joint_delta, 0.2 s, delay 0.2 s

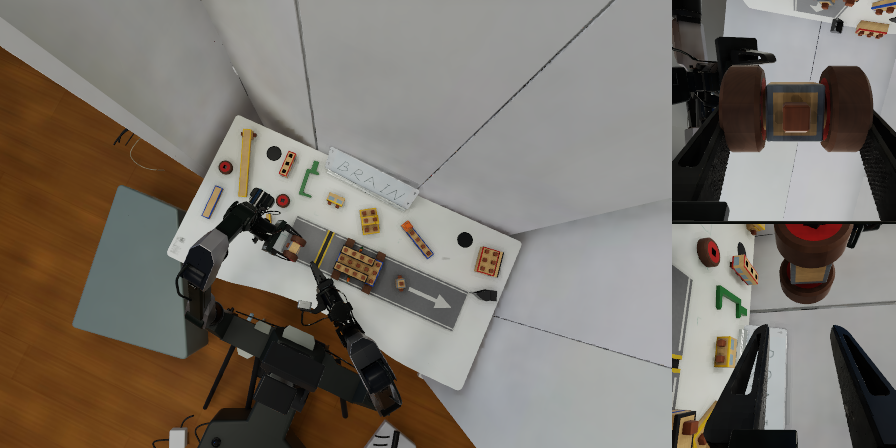R joints 54 117 -35 -78 1 -85, 294 57 210, 57 81 -14, 22 1 97, 44. L joints -7 116 -86 55 -63 -100, 323 142 217, -12 -89 -44, 98 -5 -17, 76. Camera 330 -4 1430, 10 4 -99, 41 -91 0

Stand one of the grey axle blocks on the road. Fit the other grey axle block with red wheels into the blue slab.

R511514440543507468501 L500500500500500500459
